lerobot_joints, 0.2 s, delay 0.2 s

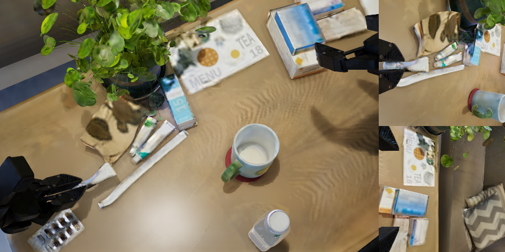R joints 61 -71 -39 -132 -86 21 -30, 429 -385 222, 76 2 -64, 3 -100 0, 108. L joints -50 53 -78 -80 31 2 -45, 447 156 65, 8 -70 -70, -99 -11 -1, 14. Camera 161 68 882, 33 -18 -92, -48 -88 0
{"right_j1.pos": 60.8, "right_j2.pos": -71.3, "right_j3.pos": -39.5, "right_j4.pos": -132.0, "right_j5.pos": -85.5, "right_j6.pos": 20.5, "right_j7.pos": -29.6, "right_grip.pos": 100, "left_j1.pos": -49.9, "left_j2.pos": 53.0, "left_j3.pos": -78.5, "left_j4.pos": -80.4, "left_j5.pos": 30.8, "left_j6.pos": 2.3, "left_j7.pos": -45.0, "left_grip.pos": 13}

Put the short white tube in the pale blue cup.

{"right_j1.pos": 60.8, "right_j2.pos": -71.3, "right_j3.pos": -39.5, "right_j4.pos": -132.0, "right_j5.pos": -85.5, "right_j6.pos": 20.5, "right_j7.pos": -29.6, "right_grip.pos": 99, "left_j1.pos": -52.1, "left_j2.pos": 53.9, "left_j3.pos": -79.4, "left_j4.pos": -87.7, "left_j5.pos": 25.0, "left_j6.pos": 5.3, "left_j7.pos": -43.6, "left_grip.pos": 8}
